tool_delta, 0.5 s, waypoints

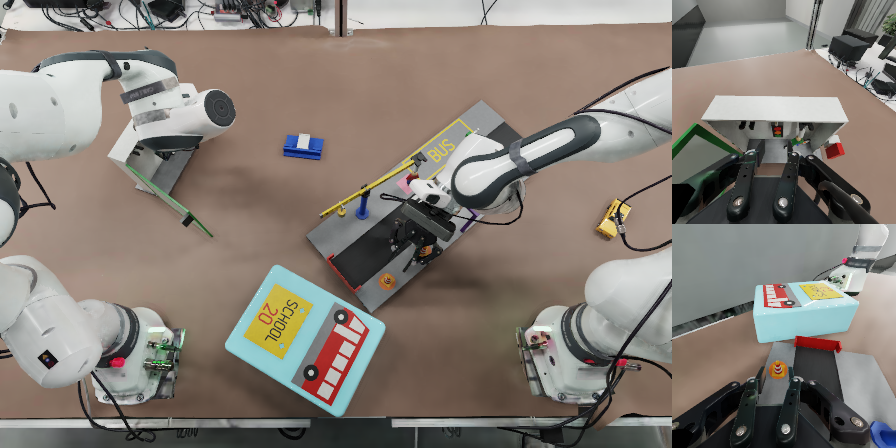R 149 962 249, -48 63 -61, -79 -1 62, 36. L -448 883 551, -66 71 25, 36 0 93, 35. Camera 1045, -1 94 34, 100 1 0

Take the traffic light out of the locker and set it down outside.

R501498489501499500499 L500500500500500500501
